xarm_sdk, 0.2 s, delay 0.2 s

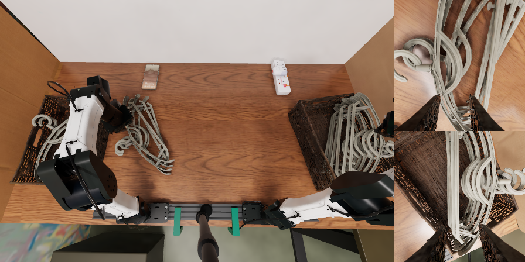R 252 -541 291, 19 -24 -95, -32 -93 17, 31. L 328 314 137, 6 -12 -99, 59 -79 13, 31. Camera 61 31 791, 36 1 -93, 1 -100 -1
right.set_servo_cartesian([252.3, -540.7, 291.4, 169.8, -14.8, -16.5])
right.set_gripper_position(300)
left.set_servo_cartesian([328.2, 314.0, 136.6, 172.6, 1.3, 36.7])
left.set_gripper_position(296)

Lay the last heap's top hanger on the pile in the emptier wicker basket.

right.set_gripper_position(308)
left.set_servo_cartesian([331.0, 305.1, 93.3, 169.8, 3.1, 37.5])
left.set_gripper_position(308)
